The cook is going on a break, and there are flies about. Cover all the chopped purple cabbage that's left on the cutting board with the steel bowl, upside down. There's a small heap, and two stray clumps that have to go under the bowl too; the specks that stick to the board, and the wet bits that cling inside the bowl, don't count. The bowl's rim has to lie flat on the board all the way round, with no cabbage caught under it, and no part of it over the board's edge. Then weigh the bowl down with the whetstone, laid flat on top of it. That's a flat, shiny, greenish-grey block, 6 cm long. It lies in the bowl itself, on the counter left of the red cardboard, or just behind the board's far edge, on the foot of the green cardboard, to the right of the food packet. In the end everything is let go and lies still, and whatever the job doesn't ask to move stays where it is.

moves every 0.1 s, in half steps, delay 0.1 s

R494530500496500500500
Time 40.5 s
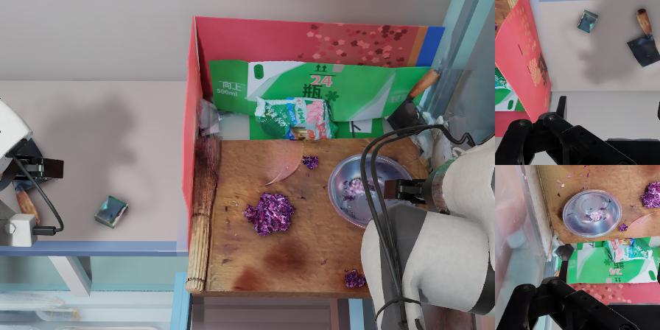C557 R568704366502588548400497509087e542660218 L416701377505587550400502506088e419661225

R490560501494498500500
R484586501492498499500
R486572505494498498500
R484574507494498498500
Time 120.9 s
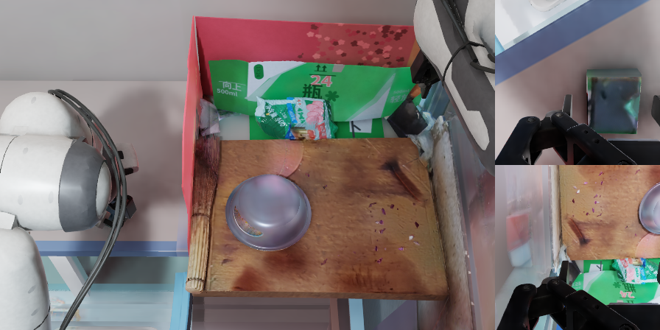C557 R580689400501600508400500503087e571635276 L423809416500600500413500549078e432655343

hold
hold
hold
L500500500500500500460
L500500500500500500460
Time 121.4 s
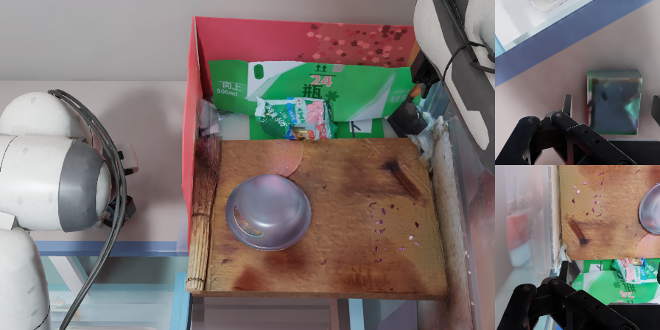C557 R580689400501600508400500503087e571635276 L423809416500600500413500549077e432655343

L500500500500500500460
L500500500500500500460
L500500500500500500460
L500500500500500500460
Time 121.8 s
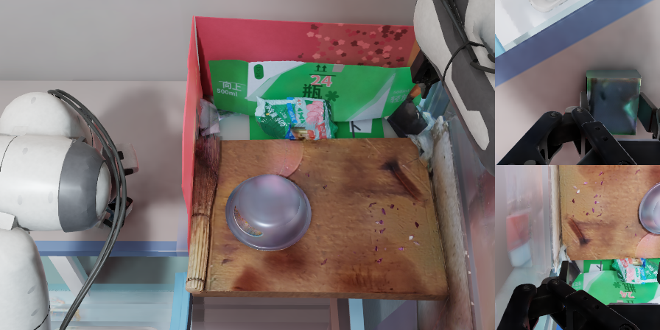C557 R580689400501600508400500503087e571635276 L423809416500600500413500549050e432655343

L500500500500500500460
L500500500500500500460
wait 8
L500454500
L502406500
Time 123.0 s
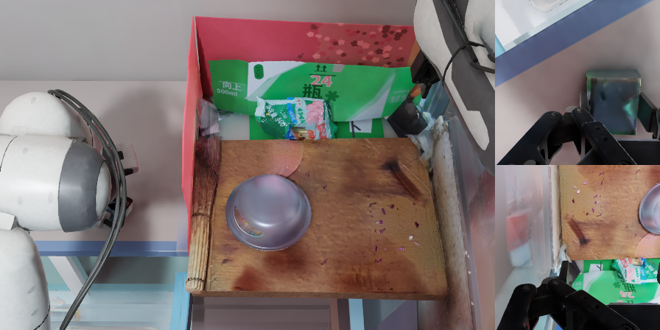C557 R580689400501600508400500503087e571635276 L423809416500600500413500549050e432654342

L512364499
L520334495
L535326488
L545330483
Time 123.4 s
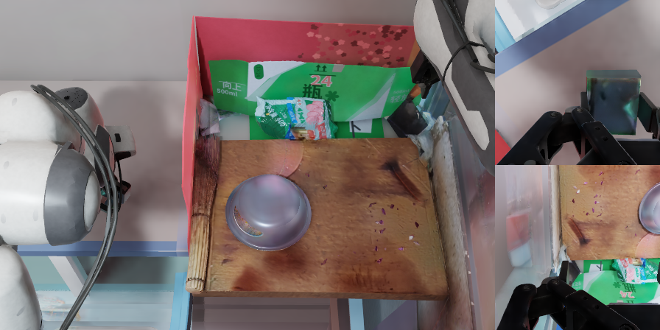C557 R580689400501600508400500503087e571635276 L425793418501600501414501550049e431647333

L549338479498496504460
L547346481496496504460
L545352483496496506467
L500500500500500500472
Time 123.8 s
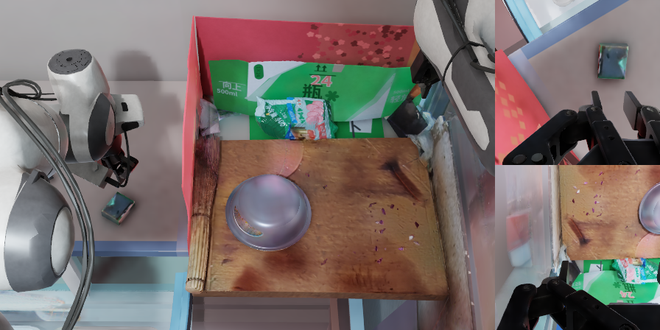C557 R580689400501600508400500503087e571635276 L433768416502600500414502551023e429638318

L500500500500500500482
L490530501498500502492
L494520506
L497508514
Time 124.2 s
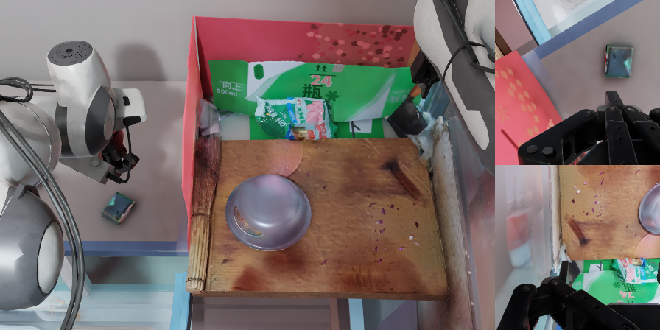C557 R580689400501600508400500503087e571635276 L435765414503600499414503551000e428637313

L497506514
L497506514
L489536519502500502540
L481564523502502502540
L483564521502502502540
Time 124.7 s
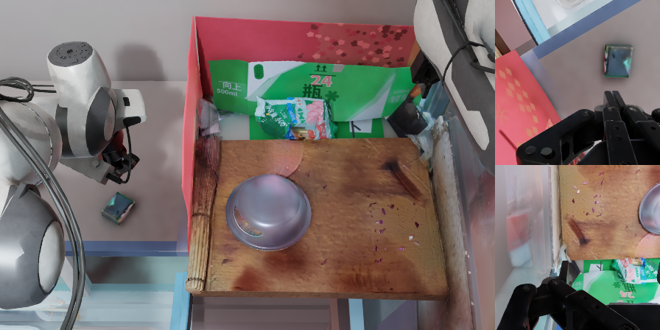C557 R580689400501600508400500503087e571635276 L434766415502600500414502551008e428637314

L479580521500502502540
L475586522502500502540
L479566519502500502540
L477574521502500502532
